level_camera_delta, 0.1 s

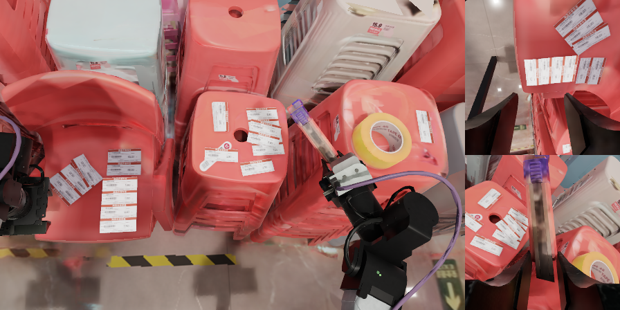R 300 600 238, -32 22 92, 76 -52 39, 29. L -265 763 154, -18 98 10, -8 -11 99, 54. Camera 975, 15 92 36, 99 -17 0

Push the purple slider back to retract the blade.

R520516494481505516471 L500500500500500500501
